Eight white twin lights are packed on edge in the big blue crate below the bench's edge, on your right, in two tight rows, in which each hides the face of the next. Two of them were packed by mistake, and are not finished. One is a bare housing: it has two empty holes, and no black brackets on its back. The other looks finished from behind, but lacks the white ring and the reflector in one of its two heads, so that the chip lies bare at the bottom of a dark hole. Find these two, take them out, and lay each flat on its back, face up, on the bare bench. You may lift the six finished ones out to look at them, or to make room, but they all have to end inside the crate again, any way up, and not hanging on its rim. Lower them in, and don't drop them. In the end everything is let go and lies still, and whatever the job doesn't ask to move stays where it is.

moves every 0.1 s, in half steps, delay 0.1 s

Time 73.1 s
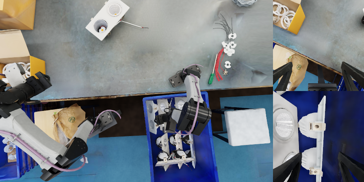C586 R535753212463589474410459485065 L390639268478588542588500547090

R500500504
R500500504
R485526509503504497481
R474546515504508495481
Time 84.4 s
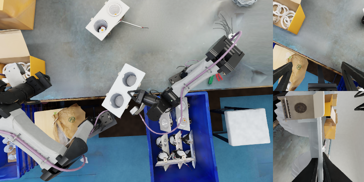C586 R483671261412531536473405514005 L390639268478588542588500547090

R406436554503542543495
R431432541500534539495
R436438546501534538495
R435448552502534536495
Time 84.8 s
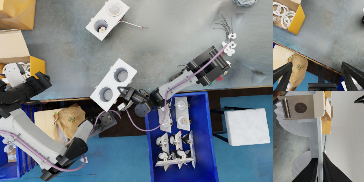C586 R470671267414521547482402512005 L390639268478588542588500547090

R439456547501532533495
R438464560501532531495
R440466561503532532495
R442466555501530533495
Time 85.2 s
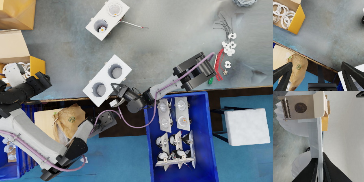C586 R461672272418515555488401509005 L390639268478588542588500547090

R444476561502530534495
R449482565502528534495
R454484563501526531495
R464502556500524529495
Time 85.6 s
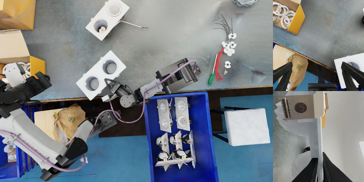C586 R451676280422508563493400505005 L390639268478588542588500547090

R475510546500520529495
R480518535498516530495
R488508527497514527495
R496500523496512523495
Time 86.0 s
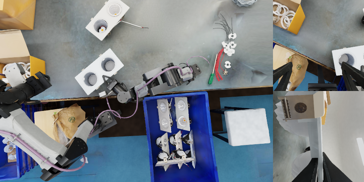C586 R447684285426504567495400501005 L390639268478588542588500547090

R498490519495510520495
R501490518497510516495
R502498516499510513495
R502502516499510513495
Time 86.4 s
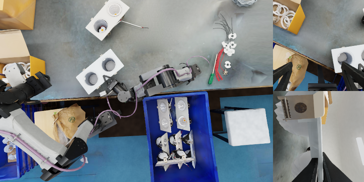C586 R447687286426504567496400501005 L390639268478588542588500547090

R502502516497510512495
R502500516498510510495
R503506517499510506495
R503512517499510506495
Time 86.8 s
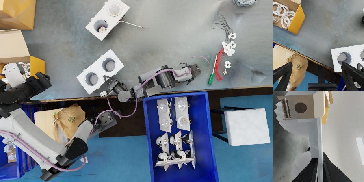C586 R447688286426504568496400500005 L390639268478588542588500547090

R503510517499510506495
R503510517500510504495
R503508517500510504495
R503508517501510503495
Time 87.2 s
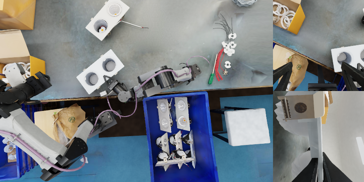C586 R447689286427503568497400501005 L390639268478588542588500547090

R503508517501510503495
R503508517501508503495
R503508517501508503495
R503508517501508503495
R503508517501508503495
R503508517501508503495
R504506515501508503495
R503506512502508501495
R504504511501506498495
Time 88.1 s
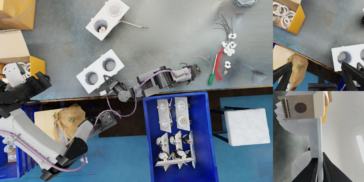C586 R447689287427502569499400502005 L390639268478588542588500547090

R503504508
R504502506
R504504506
R504504506
R504504506
R503504508
R504504506
R504504506
R504504506
R504502506
R504504506
R504502506
R502502505501504498540
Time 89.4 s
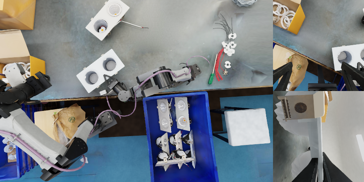C586 R447689287428502570499400502005 L390639268478588542588500547090

R502502505501504498540
R501502503501502498540
R503506499502500496523
R503508497502498496516
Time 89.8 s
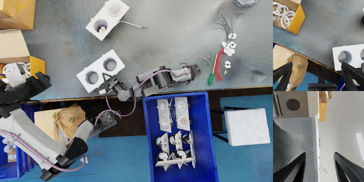C586 R447689288430501571500400502055 L390639268478588542588500547090

R502508496502498496505
R502510496
R502510496
R502510496
